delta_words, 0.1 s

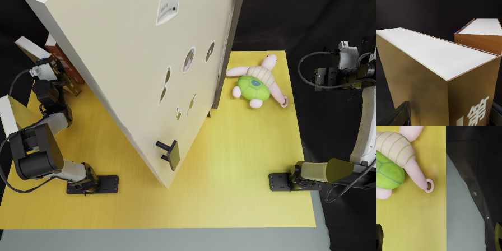R 451 708 437, -3 88 48, 100 2 2, 98. L -530 797 567, -34 2 94, 94 0 34, 60. Camera 1014, -1 93 37, 100 1 0

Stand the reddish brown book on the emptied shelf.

R right 0 L left 15 near 11 tipaway 0 close 9
